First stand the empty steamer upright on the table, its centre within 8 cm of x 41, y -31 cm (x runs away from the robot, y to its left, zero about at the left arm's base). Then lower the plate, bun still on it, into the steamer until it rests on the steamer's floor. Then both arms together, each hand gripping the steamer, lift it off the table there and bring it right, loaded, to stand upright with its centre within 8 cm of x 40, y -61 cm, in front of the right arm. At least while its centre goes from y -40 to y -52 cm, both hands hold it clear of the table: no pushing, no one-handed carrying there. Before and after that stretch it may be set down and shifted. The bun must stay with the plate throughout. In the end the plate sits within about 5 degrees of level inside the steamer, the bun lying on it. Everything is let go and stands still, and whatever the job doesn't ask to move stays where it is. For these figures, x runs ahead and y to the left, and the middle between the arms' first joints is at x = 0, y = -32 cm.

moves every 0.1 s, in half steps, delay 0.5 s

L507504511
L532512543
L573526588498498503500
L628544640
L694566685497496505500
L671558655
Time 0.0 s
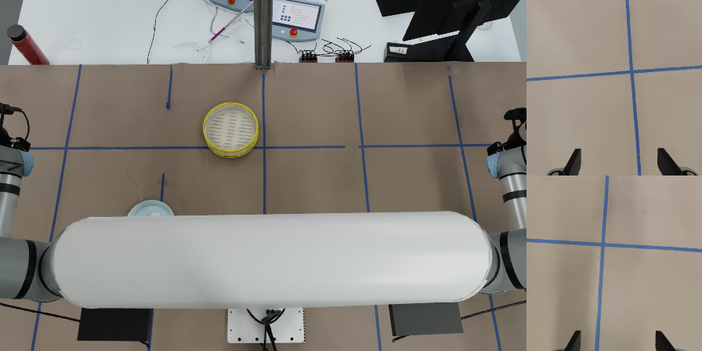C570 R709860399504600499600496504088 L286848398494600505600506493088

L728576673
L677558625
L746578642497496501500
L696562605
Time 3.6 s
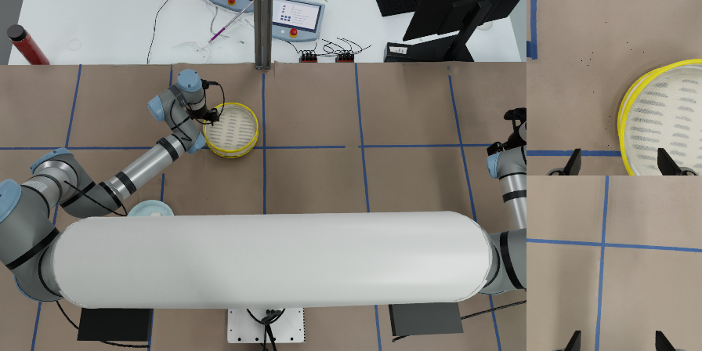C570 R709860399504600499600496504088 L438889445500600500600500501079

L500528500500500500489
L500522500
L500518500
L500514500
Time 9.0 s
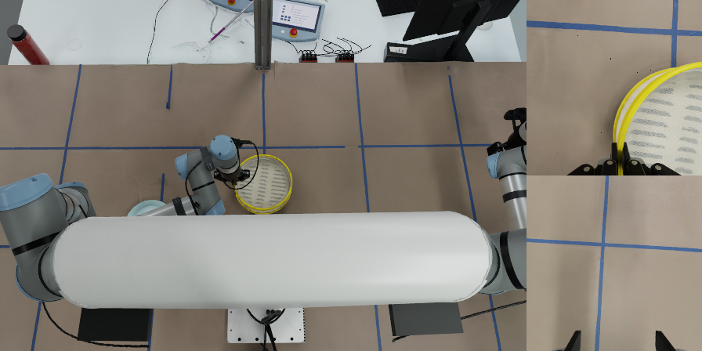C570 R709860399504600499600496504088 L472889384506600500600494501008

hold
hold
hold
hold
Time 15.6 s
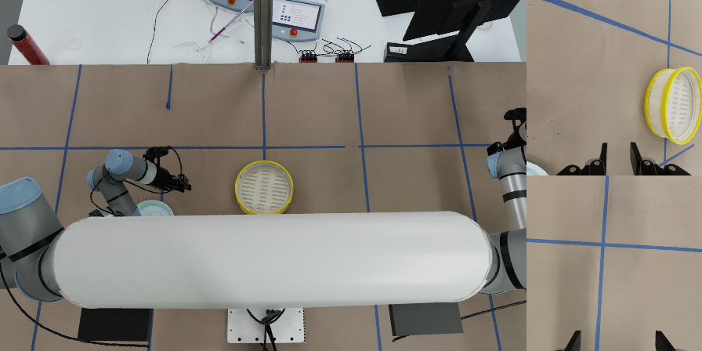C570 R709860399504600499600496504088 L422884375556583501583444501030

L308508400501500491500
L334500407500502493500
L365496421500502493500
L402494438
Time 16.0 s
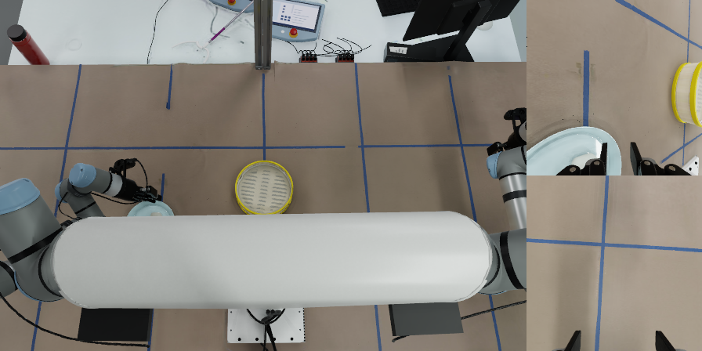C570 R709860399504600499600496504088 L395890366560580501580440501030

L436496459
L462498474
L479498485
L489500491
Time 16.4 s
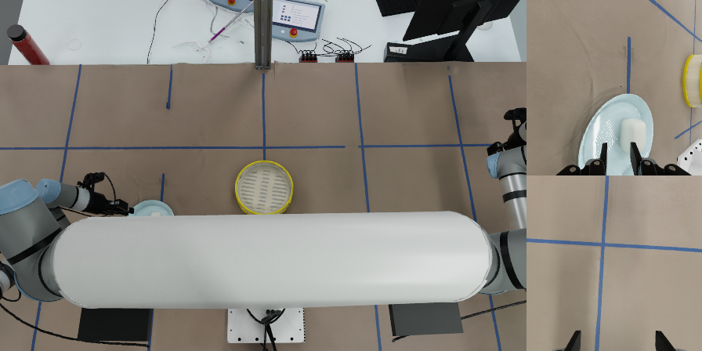C570 R709860399504600499600496504088 L373891355563577500577437501030

L492500493
L495500497
hold
hold
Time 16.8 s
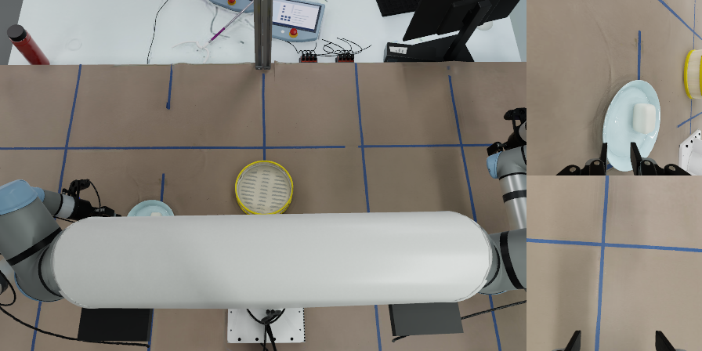C570 R709860399504600499600496504088 L365891350565576500576435500030

hold
hold
hold
L510522503
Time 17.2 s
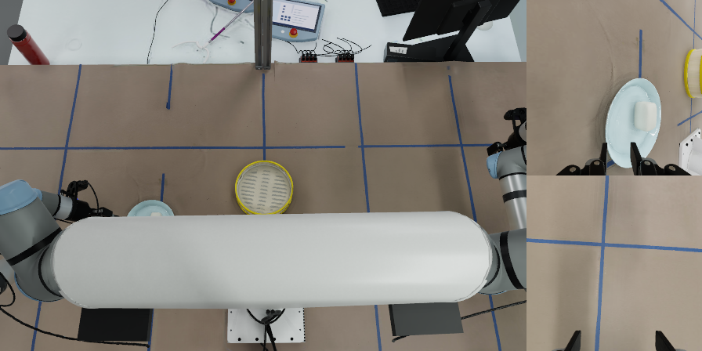C570 R709860399504600499600496504088 L364891350565576500576435500030

L524566503
L534588502
L532576501
L524554498
L515532498
L510516499
L507508500
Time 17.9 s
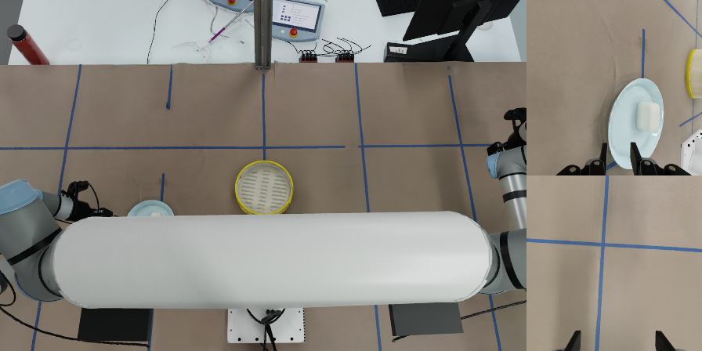C570 R709860399504600499600496504088 L365895350564577500577436501030

L504504500
L504502500
hold
hold
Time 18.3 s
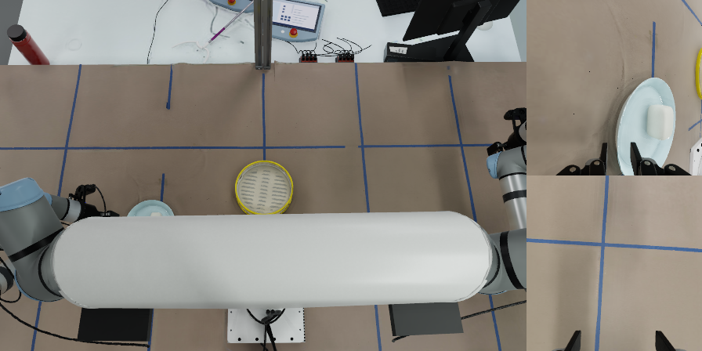C570 R709860399504600499600496504088 L368901350564577500577436501030

hold
hold
hold
L504506500500500500488
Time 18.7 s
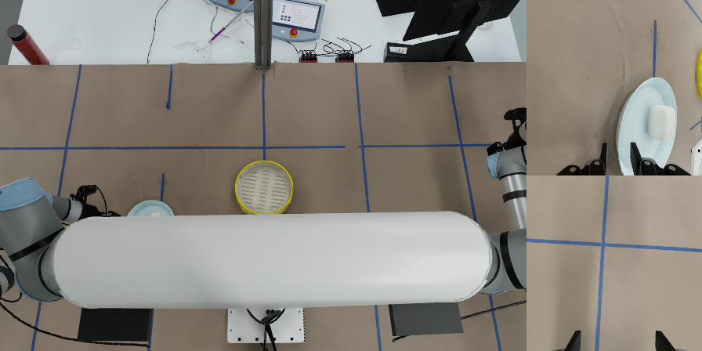C570 R709860399504600499600496504088 L368902350565576500576435501030

L512516500500500500488
L516520500500500500488
L519524500
L516520500500498500494
L514518499
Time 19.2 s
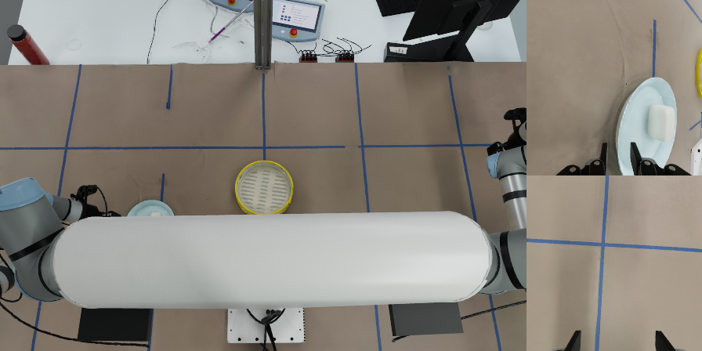C570 R709860399504600499600496504088 L368902350565576500576435500030

L510512499
L507510500
L504506500500500500482
L502504501500500500482
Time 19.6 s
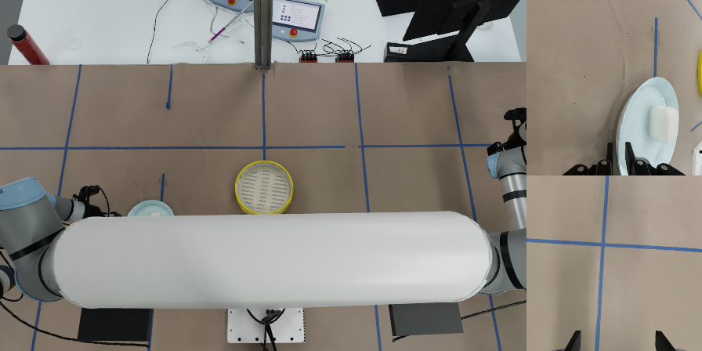C570 R709860399504600499600496504088 L370904350565576500576435500018

L500502500500500500482
hold
L500502500500500500491
hold
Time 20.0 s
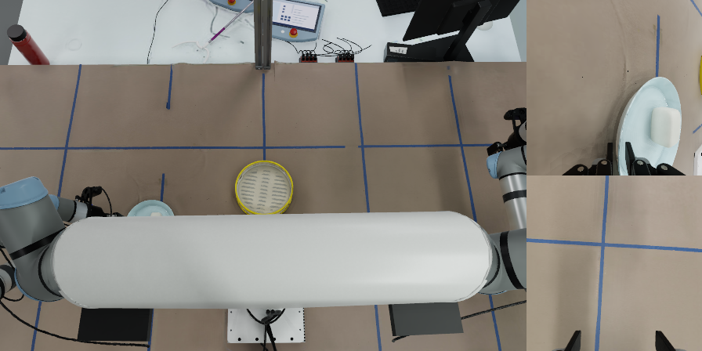C570 R709860399504600499600496504088 L372906350565576500576435501018

hold
hold
hold
hold
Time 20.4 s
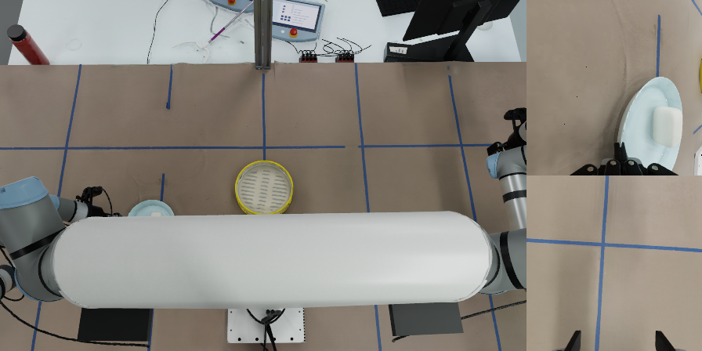C570 R709860399504600499600496504088 L372906350565576500576435501003

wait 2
L500490500
L500482500
L500462500
L496446500
L514418504
L533396511
L552378515
L563366519
L569362521
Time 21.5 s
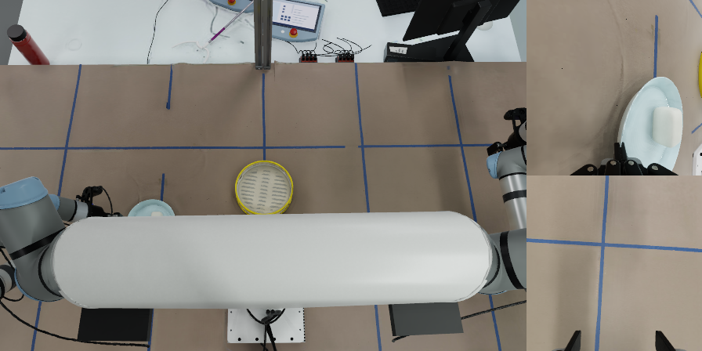C570 R709860399504600499600496504088 L372902350565576500576435501003

L571358522
L555392517
L536424510
L520456505
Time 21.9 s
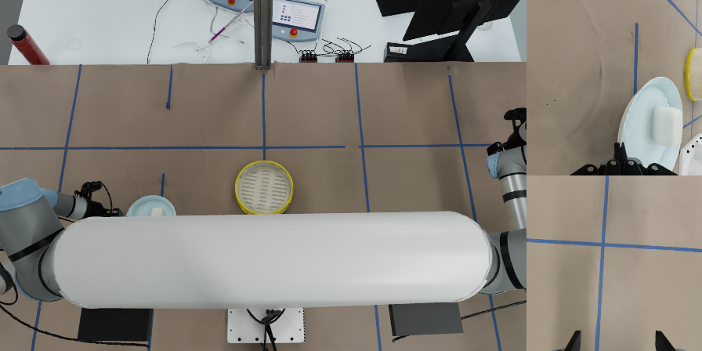C570 R709860399504600499600496504088 L378889352565576500576435501003

L508476502
L502488501
L500494500
hold
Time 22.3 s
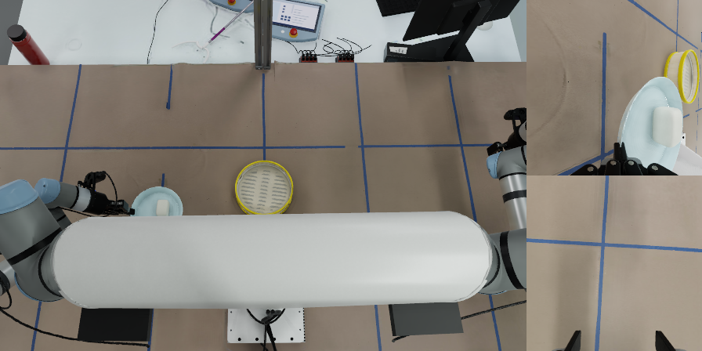C570 R709860399504600499600496504088 L385876354565576500576435501003

hold
hold
hold
hold
